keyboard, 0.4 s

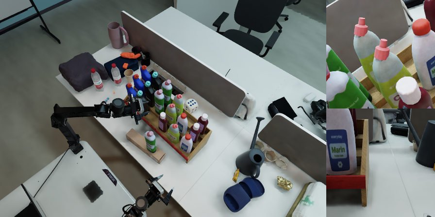R 28 1190 262, 73 3 68, 68 -2 -73, 88. L -85 991 626, 89 28 37, 24 40 -88, 57. Camera 1364, 0 85 53, 100 -1 0

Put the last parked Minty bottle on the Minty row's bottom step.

L> a13 f5 s54 k1 q1 j2
